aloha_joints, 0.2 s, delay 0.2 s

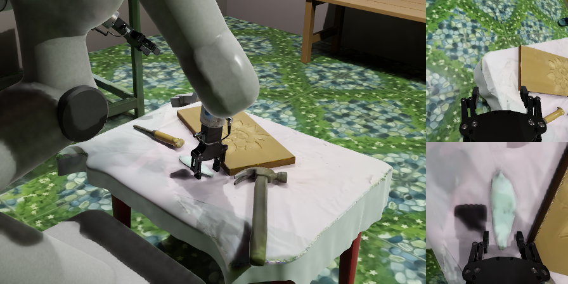R joints 20 20 -60 -73 -26 43 51, 312 -78 13, 2 14 -99, 99 -11 0, 47. L joints -4 34 0 -75 -26 40 -35, 484 342 161, 61 -40 -69, -24 -92 31, 69. Camera -418 -835 657, 62 62 -48, 71 -70 1
[-0.070, 0.586, 0.009, -1.305, -0.446, 0.695, -0.613, 1.00, 0.352, 0.344, -1.050, -1.271, -0.461, 0.758, 0.896, 0.68]

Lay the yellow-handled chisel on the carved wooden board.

[-0.070, 0.586, 0.009, -1.305, -0.446, 0.695, -0.613, 1.00, 0.375, 0.384, -1.061, -1.405, -0.466, 0.827, 0.972, 0.69]
